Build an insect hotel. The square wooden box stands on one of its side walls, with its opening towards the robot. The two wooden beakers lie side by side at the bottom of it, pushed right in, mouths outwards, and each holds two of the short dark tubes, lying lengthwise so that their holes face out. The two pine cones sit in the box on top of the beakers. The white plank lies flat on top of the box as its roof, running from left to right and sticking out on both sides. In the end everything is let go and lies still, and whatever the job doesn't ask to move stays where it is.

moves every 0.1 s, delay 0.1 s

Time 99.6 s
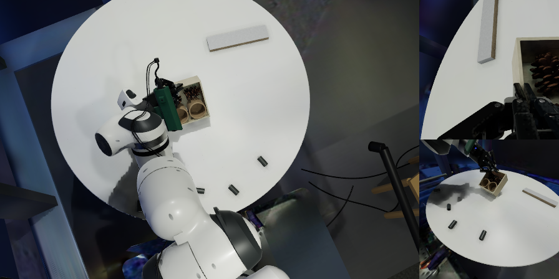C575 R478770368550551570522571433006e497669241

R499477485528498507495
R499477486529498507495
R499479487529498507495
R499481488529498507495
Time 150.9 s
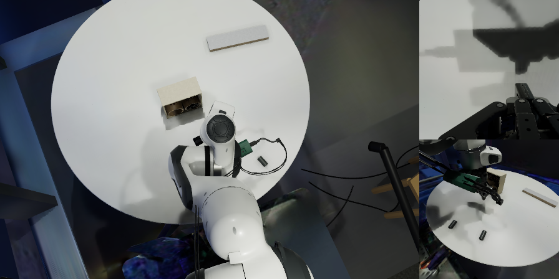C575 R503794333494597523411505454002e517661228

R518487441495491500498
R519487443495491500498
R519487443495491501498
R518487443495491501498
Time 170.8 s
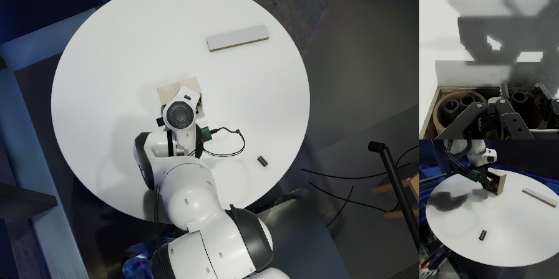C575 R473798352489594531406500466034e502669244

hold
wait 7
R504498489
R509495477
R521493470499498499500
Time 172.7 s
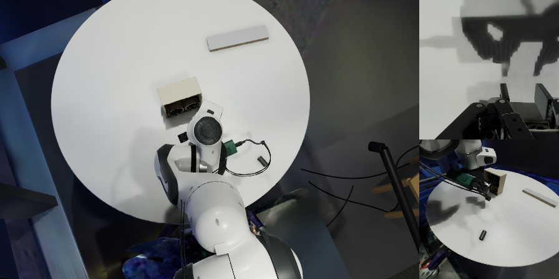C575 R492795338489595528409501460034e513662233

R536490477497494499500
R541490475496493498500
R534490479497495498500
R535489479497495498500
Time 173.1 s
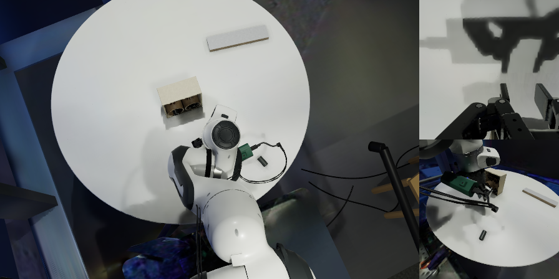C575 R502794332489596525411501455034e518660228

R536489478497494499500
R540490476496493498500
R534491480497495499500
R536490479497495498500
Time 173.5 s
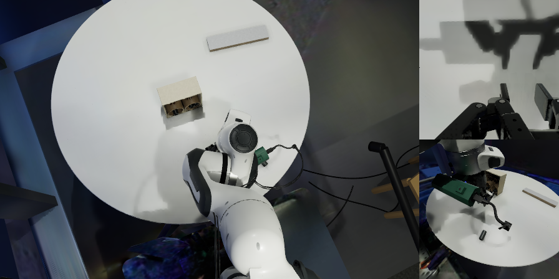C575 R513793327489597522413501451034e523659222

R537489478497494498500
R541489476497494498500
R534489481497495499500
R536489480498495499500
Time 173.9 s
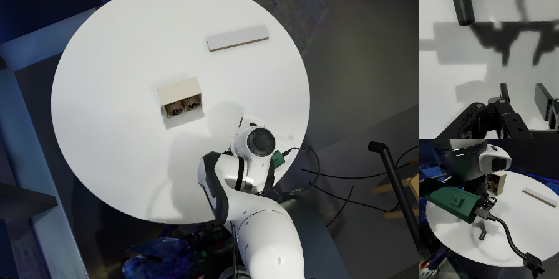C575 R523791321489598519416501446034e528658217

R538489479497495498500
R541489478497494498500
R535490481498495498500
R532489483498496499500
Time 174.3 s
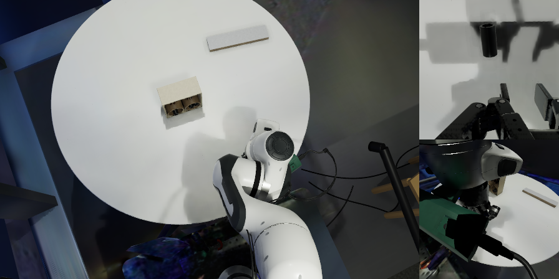C575 R534790316489598516418500442034e531658212

R528490484498496498500
R525491486498496498500
R523492488498497498500
R520493489499498499500
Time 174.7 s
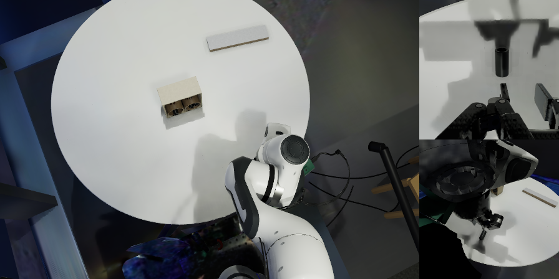C575 R541789312489598514421500439034e533658207

R518493491499498499500
R516493492
R515493492499498498500
R515493492499498498500
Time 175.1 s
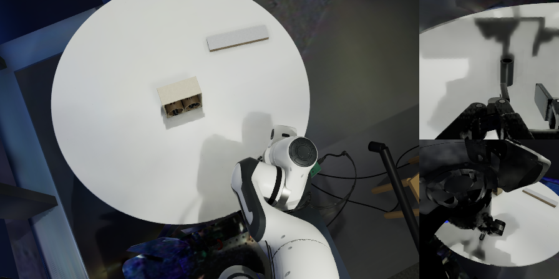C575 R544788310489598514422500438034e534658205

R515493492
R513493493
R511494494
R508494496
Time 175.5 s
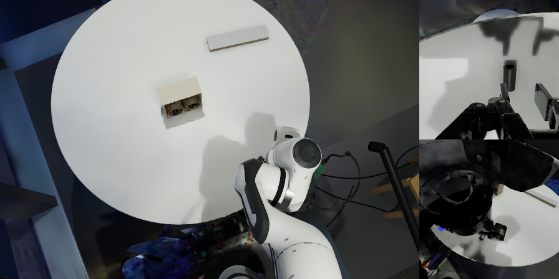C575 R547788309489598514422500437034e535658204

R507495496
R507495497
R507495497
R506494497
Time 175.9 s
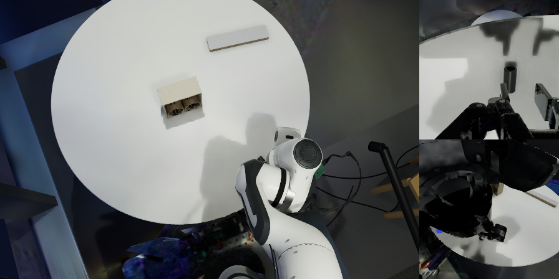C575 R547788308489599513423500436034e535659204

R504495499
R502496500
R500498501
hold
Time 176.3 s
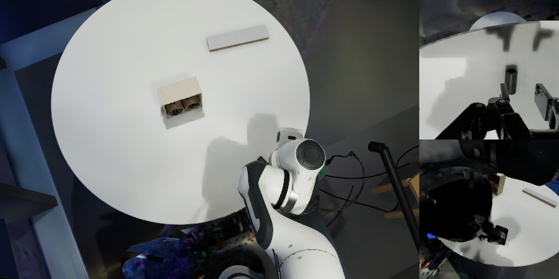C575 R549786307489599513423500436034e536659202

hold
R500502501
R500502501
R500502501
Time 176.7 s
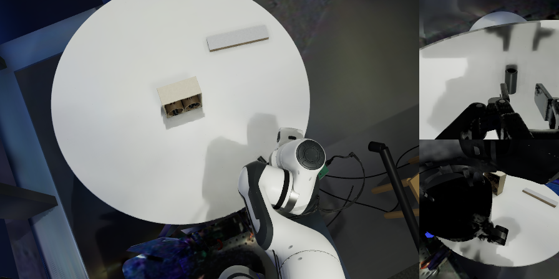C575 R549786307490599513423500437034e536659202

R500502501
R500502501
R500502501
R500502501
R501514501
R502523501499499499500
R502525502
R502528503
R502527503
R501524503
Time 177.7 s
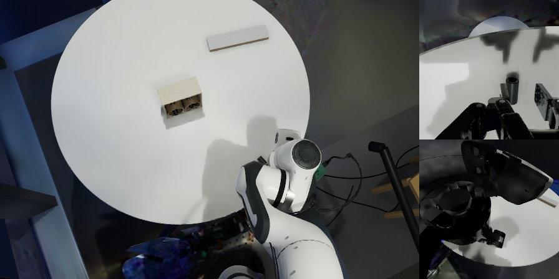C575 R549791307491599511423500437034e535658207

R502521503
R501518503
R501515503
R501511503
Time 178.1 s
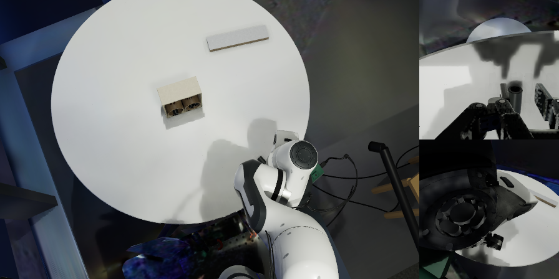C575 R549796307491599511423500437034e534658212

R501511502
R502512502502498502500
R502513502502498502500
R503512502
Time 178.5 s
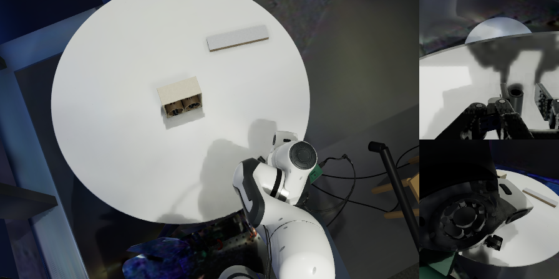C575 R549799307490599511423499436034e533658215

R503509502
R503506503
R503504503
R503503503
